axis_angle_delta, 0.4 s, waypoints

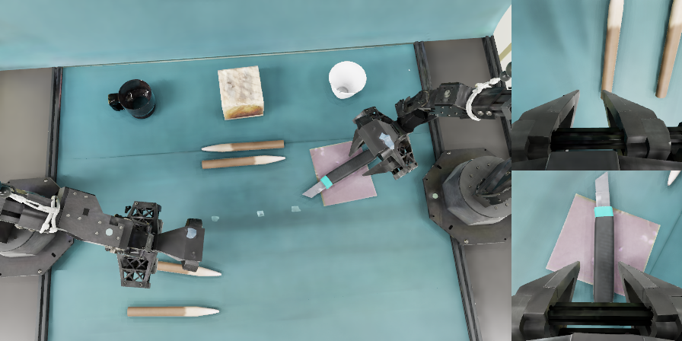R 87 -240 39, -26 50 -83, 88 47 0, 45. L -70 200 70, 0 -1 -100, -99 15 0, 28. Camera -184 -9 965, 28 -1 -96, -7 -100 -1

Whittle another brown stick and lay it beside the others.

right position: 0.6 0.1 0.9; rotation: 0.94 -0.32 0.11 1.2; gripper: 4.6
left position: -2.0 1.5 -1.8; rotation: 0.23 0.03 -0.97 2.1; gripper: 2.9
